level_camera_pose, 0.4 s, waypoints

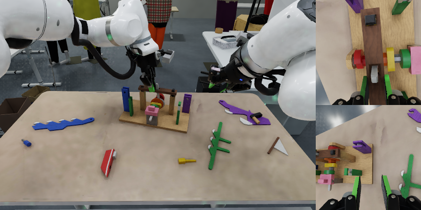R 212 313 522, -15 77 61, 93 32 -17, 36. L -15 412 667, 25 97 -6, -24 0 -97, 26. Camera 557, 1 61 80, 100 -2 0
R553578381485577561593532483036 L496603417525597494476500403026

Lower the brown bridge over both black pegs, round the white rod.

R553578381485578561593532483036 L496605417526596494476500403000
